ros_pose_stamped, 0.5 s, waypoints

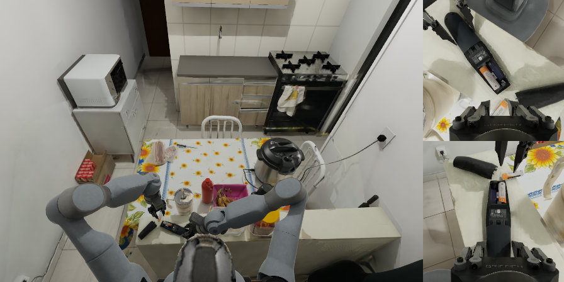R 330 109 172, 20 54 -82, 94 -34 0, 42. L 394 234 212, -7 -5 -100, -56 83 0, 29. Camera -101 3 1313, 70 -4 -72, -3 -100 3
right_pose: {position: {x: 0.3301, y: 0.1091, z: 0.1717}, orientation: {x: -0.781, y: -0.547, z: -0.247, w: 0.173}}
right_gripper: {position: 0.0418}
left_pose: {position: {x: 0.3943, y: 0.2343, z: 0.2120}, orientation: {x: 0.290, y: -0.956, z: 0.013, w: 0.042}}
left_gripper: {position: 0.0295}

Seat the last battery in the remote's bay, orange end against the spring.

right_pose: {position: {x: 0.3298, y: 0.1094, z: 0.1718}, orientation: {x: -0.781, y: -0.547, z: -0.246, w: 0.174}}
right_gripper: {position: 0.0249}
left_pose: {position: {x: 0.4389, y: 0.2501, z: 0.2125}, orientation: {x: -0.029, y: -1.000, z: 0.002, w: 0.002}}
left_gripper: {position: 0.0300}
